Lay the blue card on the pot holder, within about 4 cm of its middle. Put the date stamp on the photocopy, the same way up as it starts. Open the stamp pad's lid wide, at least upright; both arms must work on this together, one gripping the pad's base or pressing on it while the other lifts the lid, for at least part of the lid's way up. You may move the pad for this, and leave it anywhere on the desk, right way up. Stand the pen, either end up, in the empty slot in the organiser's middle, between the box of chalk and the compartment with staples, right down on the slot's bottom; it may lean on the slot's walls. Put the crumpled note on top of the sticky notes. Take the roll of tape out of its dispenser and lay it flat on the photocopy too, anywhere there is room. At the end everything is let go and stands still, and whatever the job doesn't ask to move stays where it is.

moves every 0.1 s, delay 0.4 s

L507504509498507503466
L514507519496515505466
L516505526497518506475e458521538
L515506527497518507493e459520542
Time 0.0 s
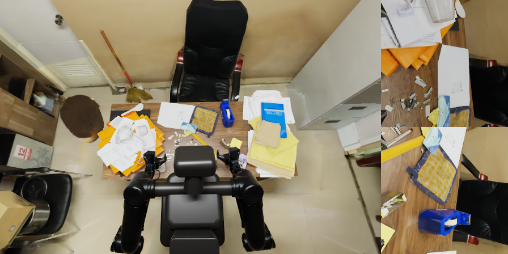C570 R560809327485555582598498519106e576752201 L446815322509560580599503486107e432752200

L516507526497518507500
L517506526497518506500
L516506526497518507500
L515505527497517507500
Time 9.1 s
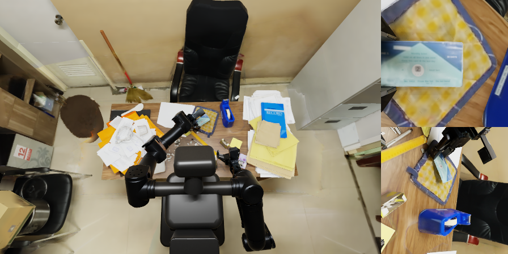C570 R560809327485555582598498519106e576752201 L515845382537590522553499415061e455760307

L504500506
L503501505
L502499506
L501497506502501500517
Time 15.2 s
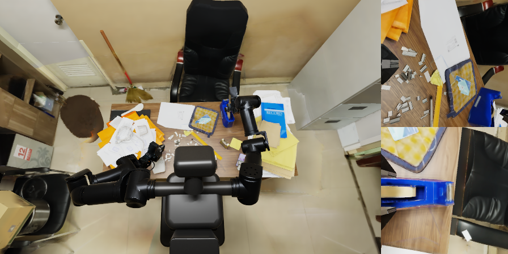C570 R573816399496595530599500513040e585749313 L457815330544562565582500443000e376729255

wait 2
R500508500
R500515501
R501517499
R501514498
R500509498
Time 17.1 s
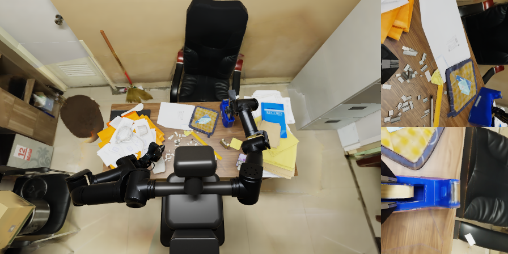C570 R573826400496595531599500513023e586749313 L457815330544562564582500443000e376729255

hold
hold
hold
hold
R499489499
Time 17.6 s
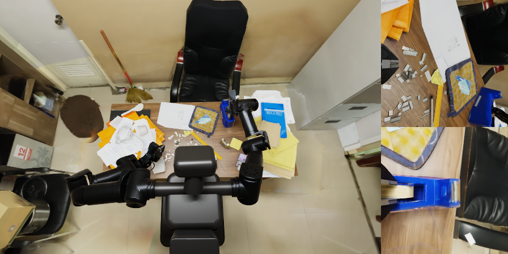C570 R573826400496595531599500513019e586749313 L457815330544562564582500443000e376729255

R500476499501500500490
R500457502506500502490
R502446501510500502490
R498448500510501504490
R492455499509503505490e505508490
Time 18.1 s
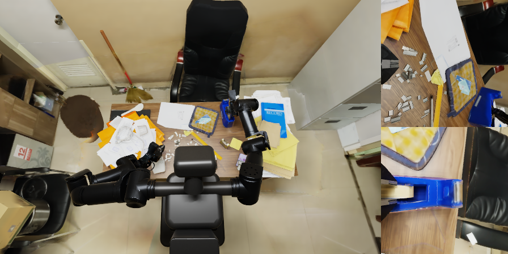C570 R573824398497595530599500513019e587750312 L457815330544562564582500443000e376729255

R477474500506506509490e493510493
R470492502503508512490
R469499501501506511490
R467498501501506511490
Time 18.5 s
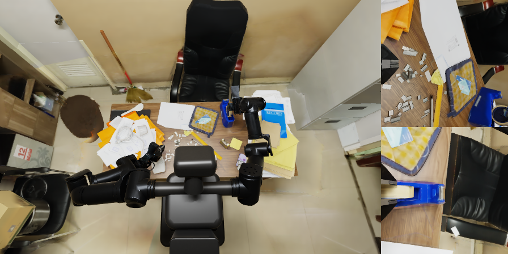C570 R571804398494591541599502512019e589753308 L457815330544562564582500443000e376729255

R465496503502508513490e486511493
R468498501502506512490e493509492
R472502499501506509490
R466499501501508511490
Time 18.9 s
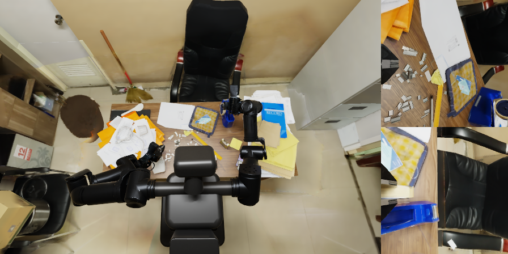C570 R560800399486588546599515503019e584758305 L457815330544562564582500443000e376729255

R467498501501506511490e492508492
R469498501501506511490e497507491
R470500501501507509490
R470500499501506509490
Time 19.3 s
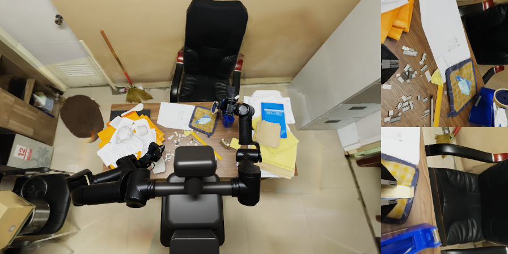C570 R547799400477583550595530493019e578762302 L457815330544562564582500443000e376729255

R467500499501506511490
R466501501502508513490e494509487
R471502500501506510490e502506490
R474511498501505508490
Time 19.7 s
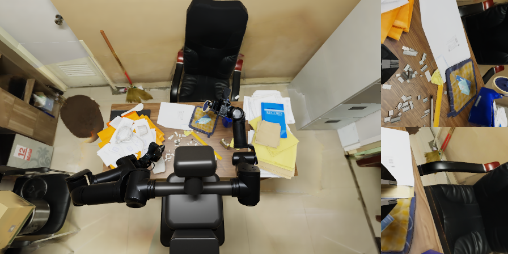C570 R534798401470578555588545485019e573766298 L457815330544562564582500443000e376729255

R471512501502508512490
R475511497500505510490
R477515497500505510490e499505490
R478519502502509513490e499505489
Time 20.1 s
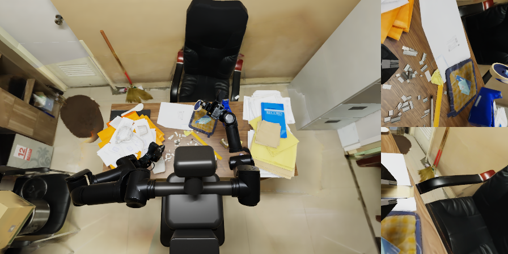C570 R522799402464571560578559478019e569770294 L457815330544562564582500443000e376729255

R483522497500505507490
R485525496499505507490
R483524502502507512490
R484527497500506510490e498502496
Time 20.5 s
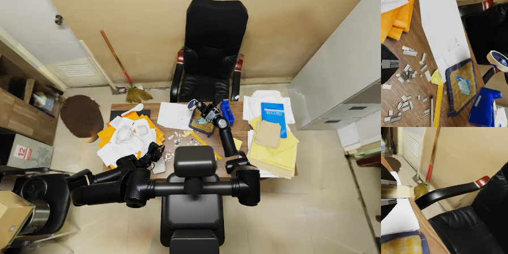C570 R512803403459562567563572472019e564772289 L457815330544562564582500443000e376729255

R485529497499506509490e499500499
R485530500502506509490
R487527500501506509490
R484527499500506510490
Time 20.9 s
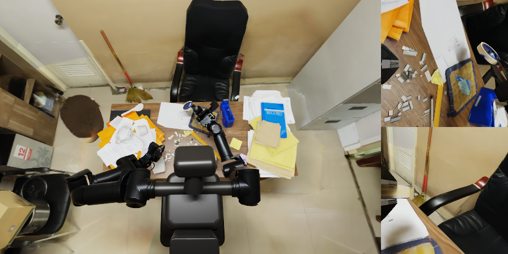C570 R505812403457555572550581468019e560774285 L457815330544562564582500443000e376729255

R485530501501507511490
R486526501501505508490
R489521502501504505490
R492516504501503504490
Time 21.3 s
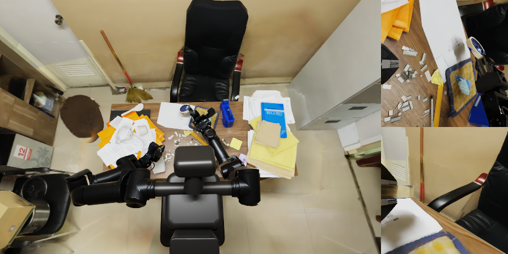C570 R499824403456547577534588466019e557774286 L457815330544562564582500443000e376729255

R495510503
R498505504
R499505505
R500503504501500499521
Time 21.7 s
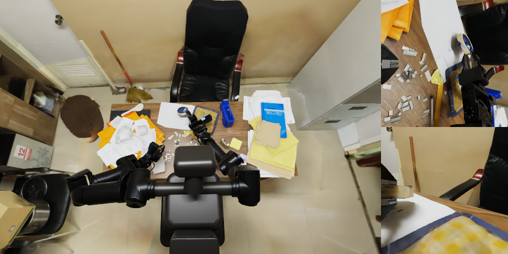C570 R494835402458540581518591464019e555771292 L457815330544562564582500443000e376729255

R501500503501500498521
R502500501500500499517
R501499502500500500505
R501498503
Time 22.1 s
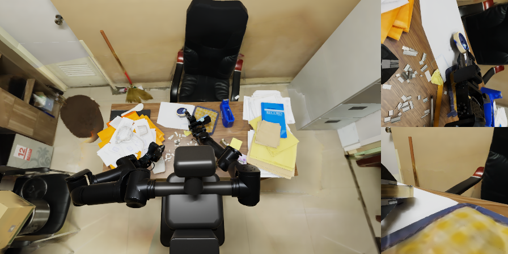C570 R493838403457540581517592464020e553768297 L457815330544562564582500443000e376729255

R501498503
R500498502
R503499497
R504500493
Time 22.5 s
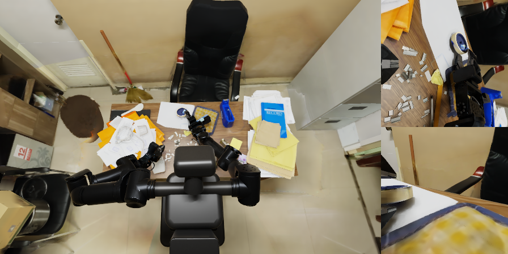C570 R493839403458540581518592464038e553767297 L457815330544562564582500443000e376729255

R506502491
R505503493
R504502495
R505502494e511501500
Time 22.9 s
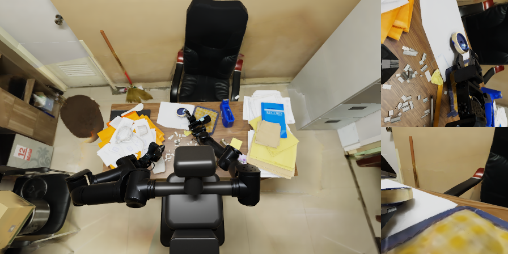C570 R493838403457539581518592465038e554768297 L457815330544562564582500443000e376729255

R506502493e513501500
R504501493
R503500496
R502502497
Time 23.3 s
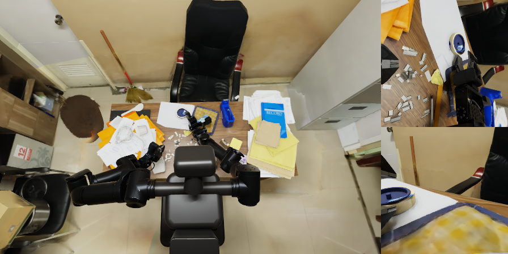C570 R495838400458540581517592464038e557770295 L457815330544562564582500443000e376729255

R501503498
R501502499
R501502499
hold
